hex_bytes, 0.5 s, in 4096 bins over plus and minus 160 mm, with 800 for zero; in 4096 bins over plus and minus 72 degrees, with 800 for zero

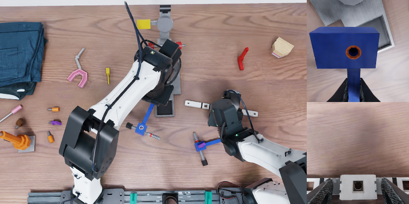R 241 865 285, 12 71 69, 99 -1 -17, 51. L 1 784 285, 1 100 -2, 92 -1 -40, 11. Camera 891, 0 94 33, 100 0 0

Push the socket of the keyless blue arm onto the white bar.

85C7F17C180182F7FB7897FB7FF800800800800FFF
